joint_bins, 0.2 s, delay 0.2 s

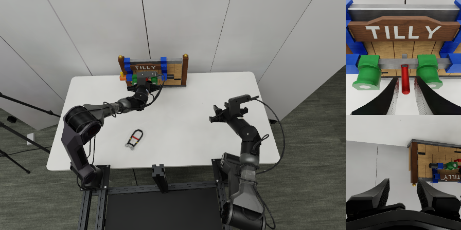R joints -21 36 -21 53 37 -65, 233 -280 239, 85 19 -49, -22 97 0, 46. L joints -45 110 -67 90 34 -116, 437 61 177, 86 -4 -51, -3 -100 3, 21. Camera -171 -48 936, 47 -2 -88, -5 -100 0

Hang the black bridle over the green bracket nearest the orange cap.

128 128 128 128 128 128 117 123 125 128 72 136 187 135
